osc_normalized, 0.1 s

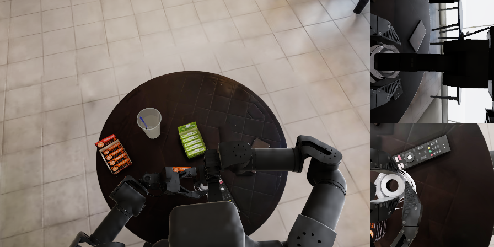R 295 -60 87, 0 0 -100, 0 100 0, 46. L 296 -59 96, 0 -95 -31, -100 0 0, 68. Camera 32 24 1210, 44 -2 -90, -9 -100 -2

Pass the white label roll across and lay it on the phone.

[0.002, -0.045, 0.000, 0.000, 0.000, 0.000, 1.00, 0.000, 0.033, 0.016, 0.000, 0.000, 0.000, -0.83]
